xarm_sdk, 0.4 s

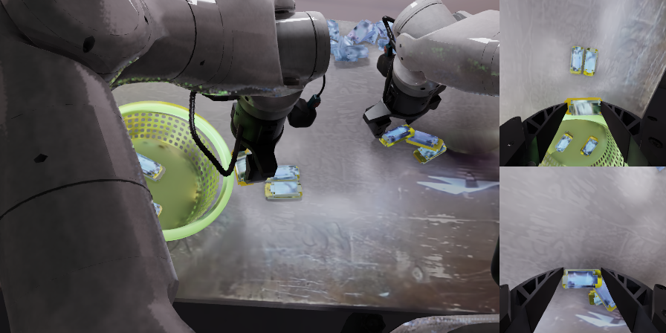R 532 -209 24, 7 -14 -99, 38 -91 16, 60. L 427 73 87, -2 2 -100, -99 -16 2, 61. Camera -4 197 853, 48 -14 -87, -6 -99 13
right.set_servo_cartesian([532.3, -209.0, 23.5, 171.0, -0.5, 22.6])
right.set_gripper_position(569)
left.set_servo_cartesian([426.5, 73.4, 86.7, 178.9, 1.4, -81.1])
left.set_gripper_position(580)

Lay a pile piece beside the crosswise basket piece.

right.set_servo_cartesian([530.6, -209.6, 21.8, 170.8, 0.2, 23.1])
right.set_gripper_position(401)
left.set_servo_cartesian([435.1, 31.9, 56.6, 177.6, 4.6, -88.8])
left.set_gripper_position(396)
